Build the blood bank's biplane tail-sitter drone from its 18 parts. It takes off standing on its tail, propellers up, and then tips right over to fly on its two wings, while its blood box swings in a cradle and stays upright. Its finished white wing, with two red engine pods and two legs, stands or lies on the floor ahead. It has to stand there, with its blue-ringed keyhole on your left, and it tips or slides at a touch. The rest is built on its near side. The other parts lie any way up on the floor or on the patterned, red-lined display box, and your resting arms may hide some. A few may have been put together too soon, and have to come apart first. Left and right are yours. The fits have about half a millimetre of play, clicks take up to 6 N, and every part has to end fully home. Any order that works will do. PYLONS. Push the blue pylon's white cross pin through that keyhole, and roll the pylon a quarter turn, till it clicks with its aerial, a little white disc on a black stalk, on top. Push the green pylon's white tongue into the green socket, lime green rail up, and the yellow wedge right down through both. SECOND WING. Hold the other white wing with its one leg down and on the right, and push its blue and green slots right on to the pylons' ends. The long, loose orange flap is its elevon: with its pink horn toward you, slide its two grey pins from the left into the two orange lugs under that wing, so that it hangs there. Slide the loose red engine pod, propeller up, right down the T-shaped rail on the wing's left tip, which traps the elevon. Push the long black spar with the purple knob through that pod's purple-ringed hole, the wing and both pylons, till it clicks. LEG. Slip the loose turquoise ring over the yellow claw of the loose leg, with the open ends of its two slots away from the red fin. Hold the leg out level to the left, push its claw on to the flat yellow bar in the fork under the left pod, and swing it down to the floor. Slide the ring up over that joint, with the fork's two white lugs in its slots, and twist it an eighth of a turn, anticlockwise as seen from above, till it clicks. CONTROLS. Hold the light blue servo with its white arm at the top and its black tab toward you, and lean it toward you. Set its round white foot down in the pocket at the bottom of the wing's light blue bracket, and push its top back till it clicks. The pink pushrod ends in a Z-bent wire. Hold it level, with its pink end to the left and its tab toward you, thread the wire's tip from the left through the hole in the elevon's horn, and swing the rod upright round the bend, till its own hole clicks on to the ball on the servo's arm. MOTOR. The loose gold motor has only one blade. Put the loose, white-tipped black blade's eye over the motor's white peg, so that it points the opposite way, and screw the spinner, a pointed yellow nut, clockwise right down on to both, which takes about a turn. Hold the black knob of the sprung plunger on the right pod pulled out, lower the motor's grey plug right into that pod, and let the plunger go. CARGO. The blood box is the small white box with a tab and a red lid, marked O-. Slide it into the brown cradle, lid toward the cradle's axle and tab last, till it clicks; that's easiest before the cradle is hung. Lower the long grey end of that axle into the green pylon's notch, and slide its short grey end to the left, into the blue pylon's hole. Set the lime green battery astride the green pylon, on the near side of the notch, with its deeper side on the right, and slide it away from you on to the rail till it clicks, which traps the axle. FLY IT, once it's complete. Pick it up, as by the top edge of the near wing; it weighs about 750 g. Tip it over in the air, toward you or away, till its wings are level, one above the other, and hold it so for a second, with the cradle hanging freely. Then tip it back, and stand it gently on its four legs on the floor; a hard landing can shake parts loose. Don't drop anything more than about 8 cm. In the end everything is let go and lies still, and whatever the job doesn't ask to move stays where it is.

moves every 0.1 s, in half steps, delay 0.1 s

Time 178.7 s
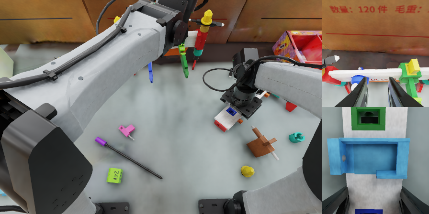C564 R571636313529595509564488424062 L500583356488557582599504511028

R502506501
R502506501
R500506500
R500506500
R500506500
R500504500
R500506500
R500504500
R500506500
R500504500
R500504500
R500504500
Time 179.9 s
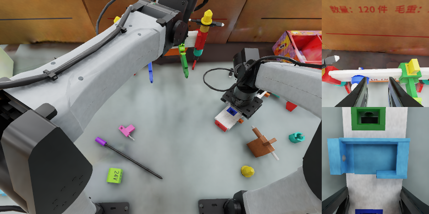C564 R572636313529595510565488425062 L500583356488557582599504511028

R500504500
R498492499 L497506498493502500505
R498480499 L496512495487502498505
R486466502507498497490 L491522489476504496500
R474450506513498492490 L490526486470506494500
R455440508526496487490 L491534481466506493500
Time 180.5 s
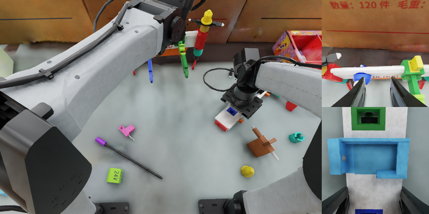C564 R571636313529595510565488425062 L499583355489560579599504510033

R443430509540498481490 L493546475460506494500
R440424512550502481490 L496556471456506493500
R446422518559506482490 L496562468455506495500
R450422519564510486490 L493562461453506494500
